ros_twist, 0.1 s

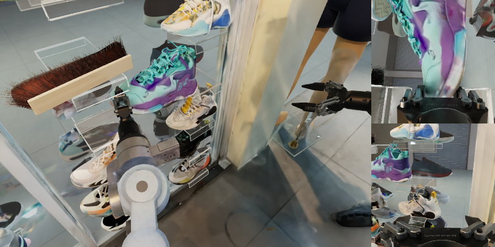R 418 -324 748, 92 28 -28, 29 -96 -1, 103. L 695 94 779, 94 -33 0, 0 -1 -100, 51. Camera 212 261 1159, 55 -45 -71, -63 -78 0

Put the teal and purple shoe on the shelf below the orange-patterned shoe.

right_twist: {linear: {x: 0.000, y: 0.000, z: 0.000}, angular: {x: 0.00, y: 0.00, z: 0.00}}
right_gripper: {position: 0.103}
left_twist: {linear: {x: -0.004, y: -0.146, z: -0.018}, angular: {x: -0.13, y: 0.00, z: 0.20}}
left_gripper: {position: 0.011}
